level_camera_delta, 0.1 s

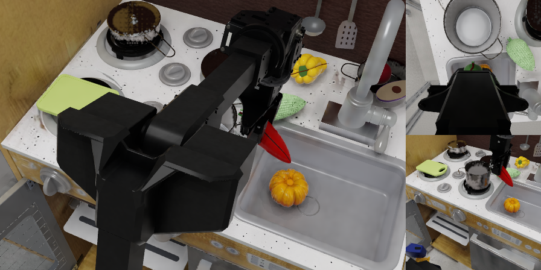R 69 499 391, -6 100 1, 50 2 87, 28. Camera 672, 0 80 60, 100 0 0

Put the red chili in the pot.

R452463526516499522472
